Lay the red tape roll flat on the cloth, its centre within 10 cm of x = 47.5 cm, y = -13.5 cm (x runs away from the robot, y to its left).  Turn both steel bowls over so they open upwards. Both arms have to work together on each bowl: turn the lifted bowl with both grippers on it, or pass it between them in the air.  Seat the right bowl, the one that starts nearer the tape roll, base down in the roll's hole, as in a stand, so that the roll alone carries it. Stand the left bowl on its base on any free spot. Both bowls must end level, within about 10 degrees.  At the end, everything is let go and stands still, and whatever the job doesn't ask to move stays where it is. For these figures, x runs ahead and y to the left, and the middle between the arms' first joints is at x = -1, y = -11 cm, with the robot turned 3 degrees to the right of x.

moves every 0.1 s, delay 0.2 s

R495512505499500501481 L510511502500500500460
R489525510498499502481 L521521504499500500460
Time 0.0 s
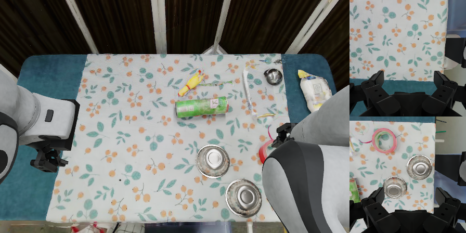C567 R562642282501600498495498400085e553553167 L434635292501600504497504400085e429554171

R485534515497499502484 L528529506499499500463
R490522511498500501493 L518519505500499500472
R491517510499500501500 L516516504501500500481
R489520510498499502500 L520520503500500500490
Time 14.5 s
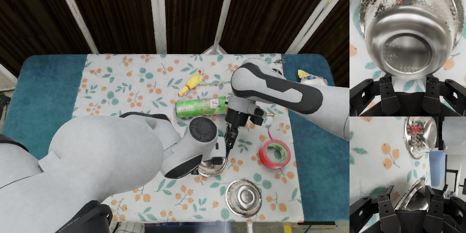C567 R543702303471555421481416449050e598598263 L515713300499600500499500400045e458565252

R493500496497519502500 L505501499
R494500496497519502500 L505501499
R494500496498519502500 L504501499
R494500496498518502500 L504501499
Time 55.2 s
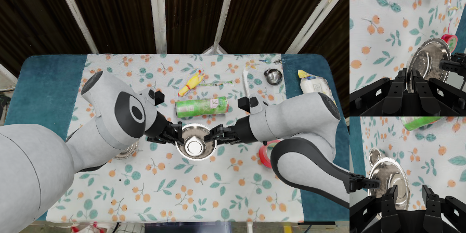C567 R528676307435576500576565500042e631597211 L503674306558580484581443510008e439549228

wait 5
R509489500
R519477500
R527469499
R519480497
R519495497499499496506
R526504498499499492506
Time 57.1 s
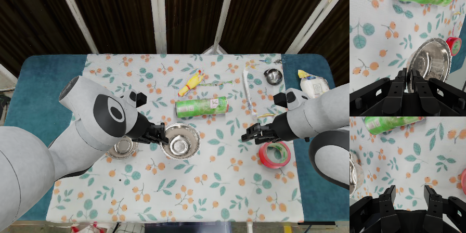C567 R559673307455589501589545499048e628590197 L490676307559580488581441508008e437548227

R522509498500499493500 L477503501503500499491
R521509498500499493500 L481503501502500498491
R527511499500499491500 L475504503503500499491
R537514499500500489500 L463506504504500498491
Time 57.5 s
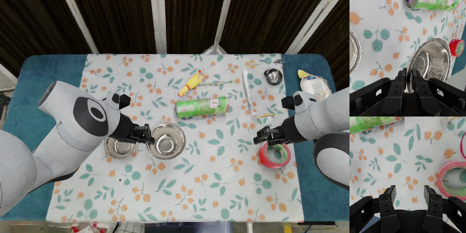C567 R570677307465594501594535499048e626586196 L479678308560580492580440505008e435548226

R523509499500500494500 L476504502503500499491
R521509498500500494500 L480504502502500499491
R528511499500500491500e491487503 L475505503503500499491
R535513499499500489500e489484505 L465507503504500498491
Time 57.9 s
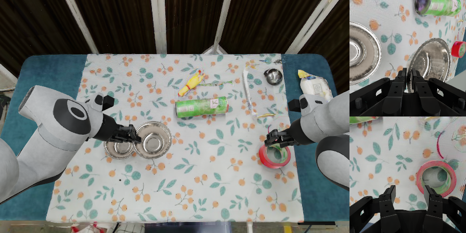C567 R581682306476597501597524499048e624583196 L468680309561579496579439502008e432548227

R522509500500499493500 L476505501503501498491
R516508500500499495500 L494502501
R517507499500500495500 L502500501
R518507499500500495500
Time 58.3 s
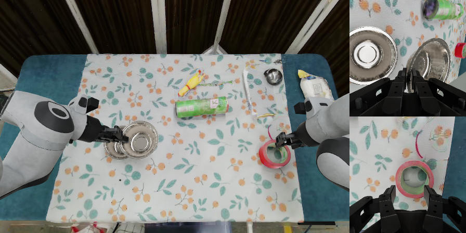C567 R592686306488599500599512499048e621579197 L457682310562578500578438500008e430548228

R513505500500500496500
R510505499500500496500
R509503499500500497500
R507502500500500498500
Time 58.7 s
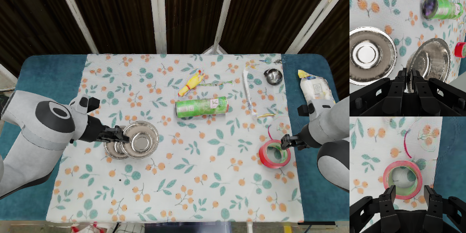C567 R598689306494600500600506499048e620578198 L458681310562578500578438499008e430548228

R507503499499500498500
R508503499499500497500
R507503500
R504501500
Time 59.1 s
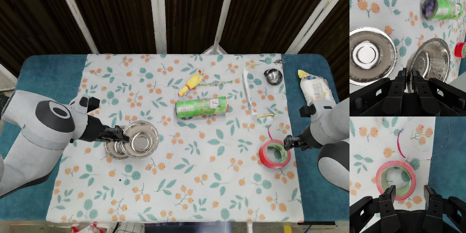C567 R602690306498600500600503499048e620577199 L458682310563578500578437499008e430549228

R503501500
R500500499
hold
hold
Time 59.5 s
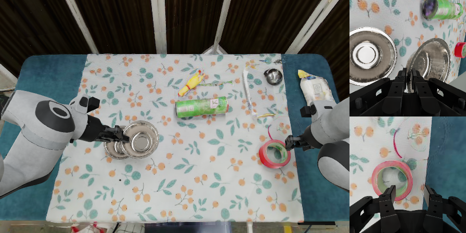C567 R603690306499600500600501499048e620577200 L458682310563578500578437499008e430549228

R500515499
R500529498
R500535499
R499518501
R501511501
R501513500
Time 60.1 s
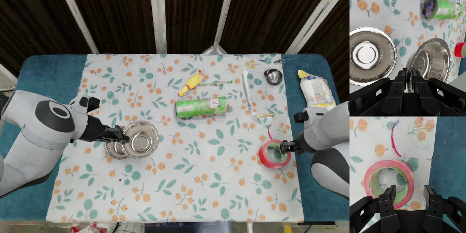C567 R603700305499600500600501499048e622580203 L458682310563578500578437499008e430549228

R500518500
R499515502
R501509502
R500508500
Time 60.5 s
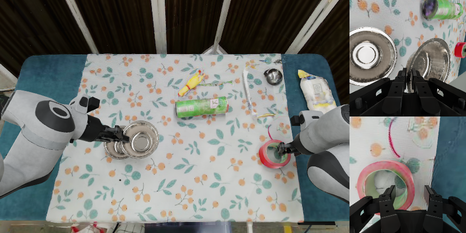C567 R603706305499600500600501499048e623582205 L458682310563578500578437499008e430549228

R500508500
R500508501
R500508501
R500507501
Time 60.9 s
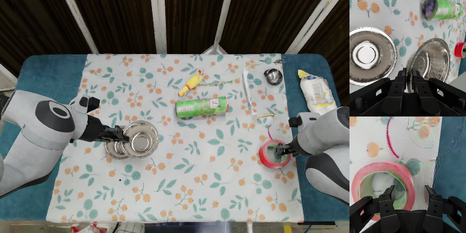C567 R603709305499600500600501499048e624584207 L458682310563578500578437499008e430549228

R500504501501500499460
R501501501501500499460
R500500500500500500460
R500500499499500500464
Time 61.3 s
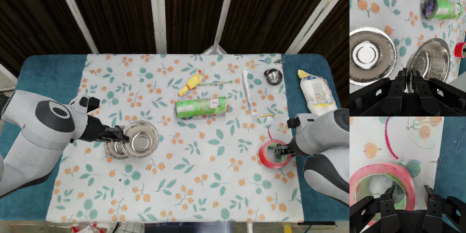C567 R603711305499600500600501500045e625585208 L458682310563578500578437499008e430549228

R500500499499500500473
R500500500500500500483
R500500500500500500486
R500500500500500500486
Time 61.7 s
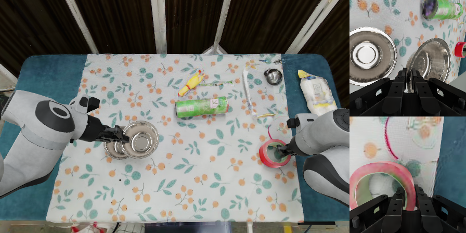C567 R603711305500600500600500500014e625585208 L458682310563578500578437499008e430549228

R500500500500500500486
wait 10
R493486500
R487473500
R483464499
R476479498
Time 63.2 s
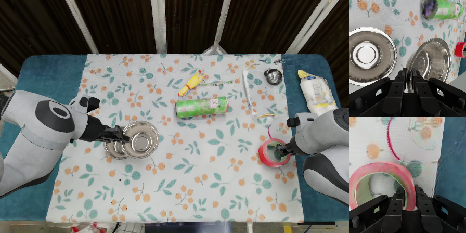C567 R601708306499600501600501500014e624584208 L458682310563578500578437499008e430549228

R468495500
R462502501
R476500503
R479498502
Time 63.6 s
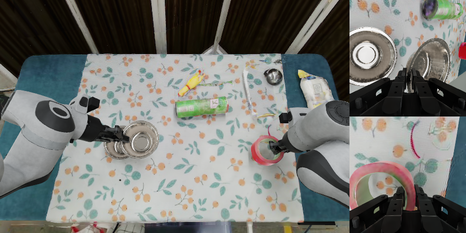C567 R590701305499600500600501500014e620578208 L458682310563578500578437499008e430549228

R474499500
R461499501
R474499502
R479499503
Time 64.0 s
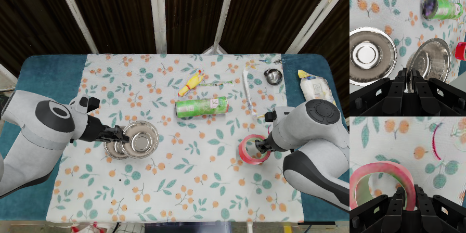C567 R578701306499600500600501500014e619578213 L458682310563578500578437499008e430549228

R475500501
R462500501
R472499502e491496516
R478499503e491496514
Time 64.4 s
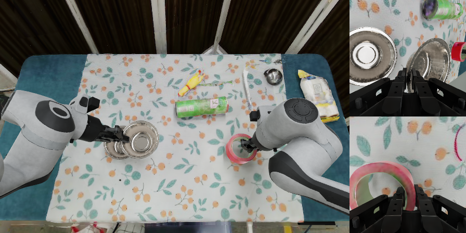C567 R569701307499600500600501500014e617577218 L458682310563578500578437499008e430549228

R475500502
R462501502
R473500501
R478499503
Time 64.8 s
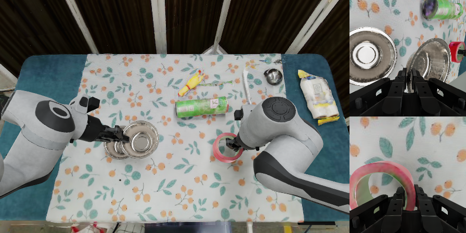C567 R554701308499600500600501500014e613576226 L458682310563578500578437499008e430549228

R475500502
R462500502
R472500502
R478500503
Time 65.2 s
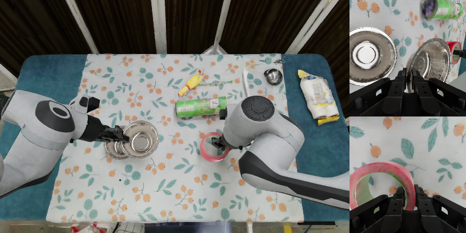C567 R542701308499600500600501500014e610576233 L458682310563578500578437499008e430549228

R475501502
R462501501
R472500502
R478502503
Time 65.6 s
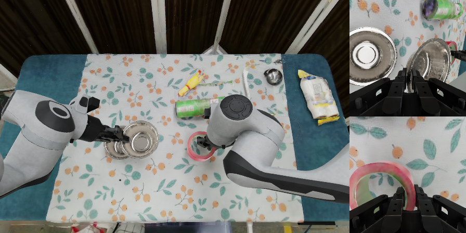C567 R530701309499600500600501500014e606577240 L458682310563578500578437499008e430549228

R475506503
R466508502
R478517503
R496527503
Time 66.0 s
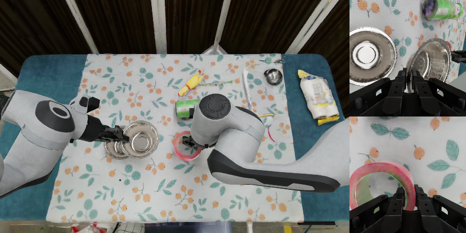C567 R519702309499600500600501500014e601579248 L458682310563578500578437499008e430549228

R504525501
R500514501
R498500502501500500534
R499499501501500500534
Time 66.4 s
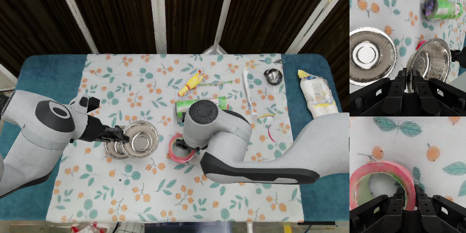C567 R516711310499600499600501500014e598584255 L458682310563578500578437499008e430549228

R500500500500500500533e497497500
R501500500500500500531e497497500
R500500499500500499522
R500500499500500500513
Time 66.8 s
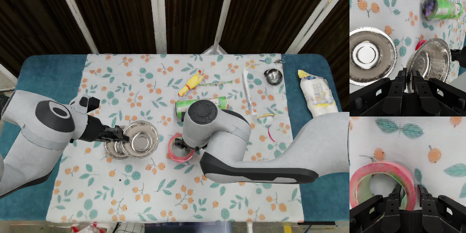C567 R515711310499600500600501500030e597584255 L458682310563578500578437499008e430549228

hold
hold
hold
hold
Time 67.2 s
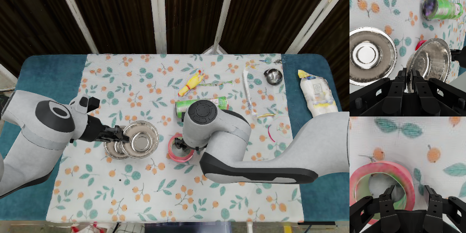C567 R516711310500600500600500500048e597583255 L458682310563578500578437499008e430549228

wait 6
R500485500
R501470500
R502462499
R511466495
R518472493
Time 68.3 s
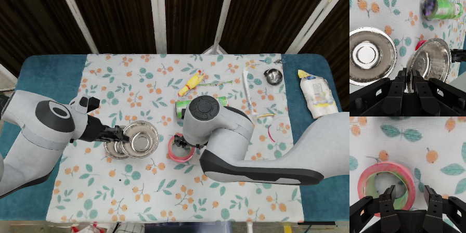C567 R515706311499600501600501500048e598581253 L458682310563578500578437499008e430549228

R523473493
R524475492
R524477491
R525478491
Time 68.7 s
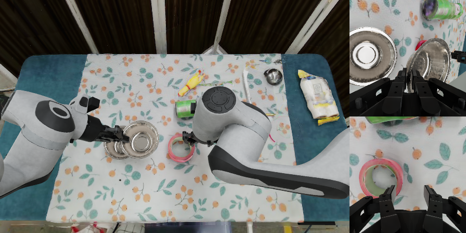C567 R521693310499600501600501499048e602574242 L458682310563578500578437499008e430549228

R527478492 L511503500499500501491
R524479491 L520506500
R520482492 L524508501500500503491
R514487493 L516506502
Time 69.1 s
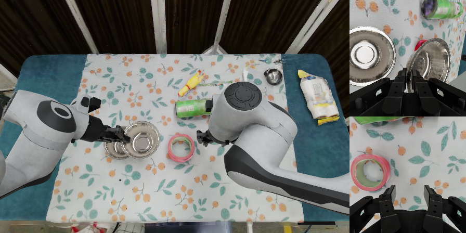C567 R533683307499600501600501499048e608571228 L460682310563578499578437499008e431549228

R506494496 L512504501
R500498497 L512504500
R498501498 L512504500499499501491
R499501498 L510503501
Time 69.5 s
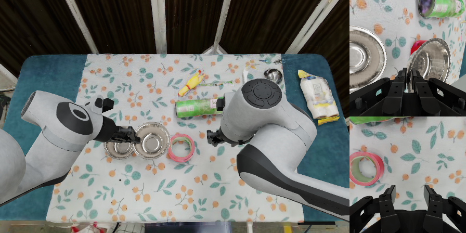C567 R538678305499600501600501500048e611571221 L467684310561579499579439499008e433549230

R499501498 L507502501500500502491
R499500498 L506503501
L507503500
L507502500
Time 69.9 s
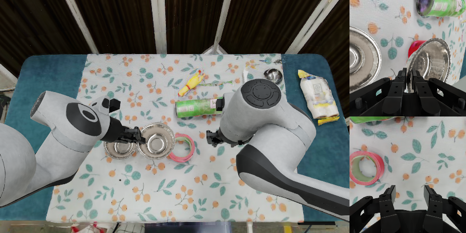C567 R538678305499600500600501500048e611571221 L471685310560580499580440500008e434549231

L506502500
L503501501
hold
hold
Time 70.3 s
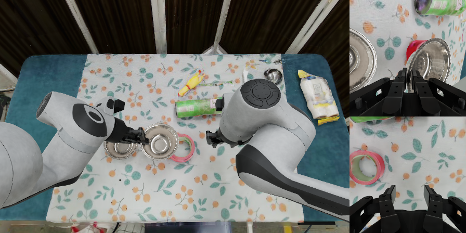C567 R538678305499600500600501500048e611571221 L474686310560580499580440500008e434550232

hold
hold
L514503500
L529506500
L540508502
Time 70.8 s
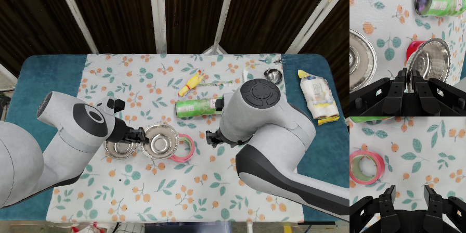C567 R538678305499600500600501500048e611571221 L474686310560580499580440500008e435550232

L523505502
L518508503
L522512502
L524512501
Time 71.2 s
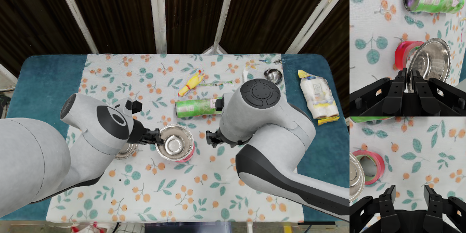C567 R538678305499600500600501500048e611571221 L486689310559581498581441500008e438551236

L511511501
L497509502
L497510501
L501508500
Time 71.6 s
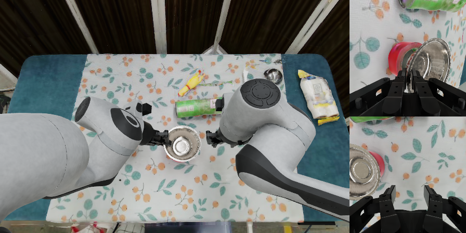C567 R538678305499600500600501500048e611571221 L493693310559581499581441500008e440553240

L501501501500500500521
L501500500500500500521
L501500500500500500521
L501500500500500500519
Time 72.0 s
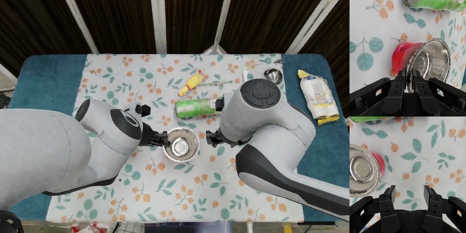C567 R538678305499600500600501500048e611571221 L492696311559580498581441500010e440555243

L500500500500500500511
hold
hold
hold
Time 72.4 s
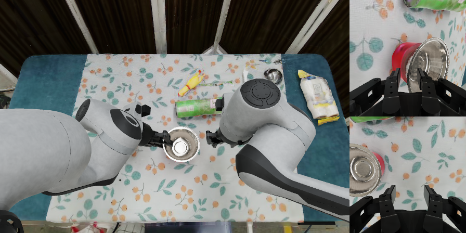C567 R538678305499600500600501500048e611571221 L492696311559580498581441500030e440554243

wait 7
L492488500
L484477500
L475466498
L473466495
L471467492
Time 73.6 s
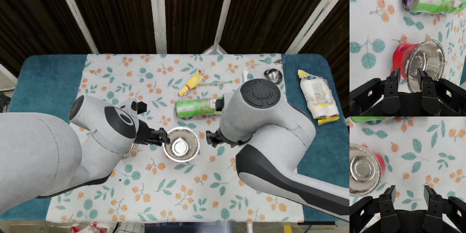C567 R538678305499600500600501500048e611571221 L489692311559581499581441500030e439553240

L469464490
L467462489
L467462489
L481479493
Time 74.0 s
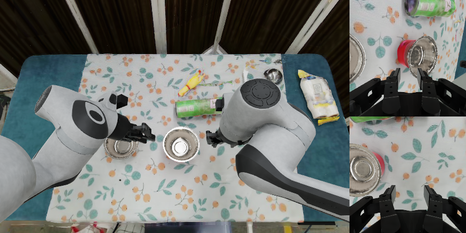C567 R538678305499600500600501500048e611571221 L477678310559580499580441500030e435548225

L494494496
L503504498
L502501500
hold
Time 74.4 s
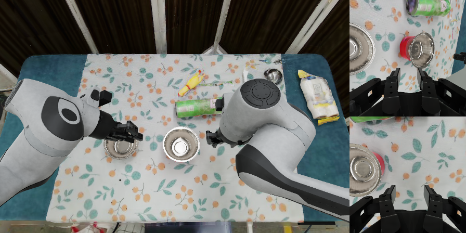C567 R538678305499600500600501500048e611571221 L469668307559581498581441500030e433546214

hold
hold
hold
hold
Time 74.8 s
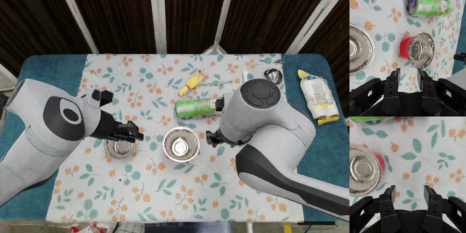C567 R538678305499600500600501500048e611571221 L469668307559581498581441500030e433546214

hold
hold
hold
hold
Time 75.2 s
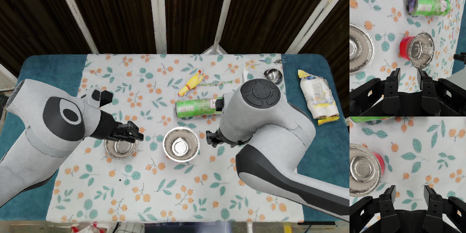C567 R538678305499600500600501500048e611571221 L469668307559581498581441500030e433546214

hold
hold
hold
hold
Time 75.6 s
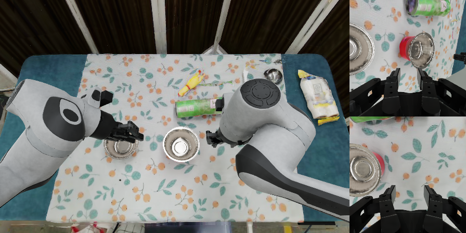C567 R538678305499600500600501500048e611571221 L469668307559580498580441500030e433546214

hold
hold
hold
hold
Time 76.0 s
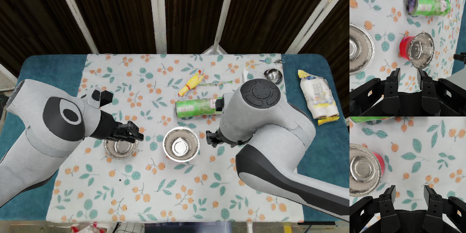C567 R538678305499600500600501500048e611571221 L469668307559580498580441500030e433546214

done
